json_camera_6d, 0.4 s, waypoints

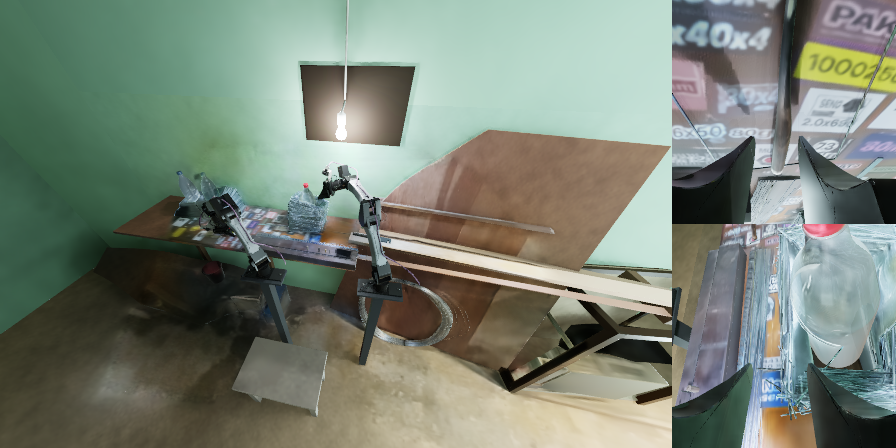R -94 -169 1240, -94 18 29, 20 -40 89, 41. L -673 65 1345, 4 68 73, -3 -73 68, 33. Camera 934, 0 -77 -63
{"right": {"position": [-0.094, -0.169, 1.240], "rotation": [-0.282, -0.896, -0.342, 0.197, -0.403, 0.894], "gripper": 0.041}, "left": {"position": [-0.673, 0.065, 1.345], "rotation": [-0.998, 0.055, 0.009, -0.034, -0.731, 0.681], "gripper": 0.033}}

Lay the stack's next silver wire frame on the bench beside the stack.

{"right": {"position": [-0.094, -0.169, 1.241], "rotation": [-0.283, -0.897, -0.340, 0.199, -0.401, 0.894], "gripper": 0.042}, "left": {"position": [-0.576, -0.062, 1.277], "rotation": [-1.000, -0.020, 0.001, 0.016, -0.760, 0.650], "gripper": 0.033}}
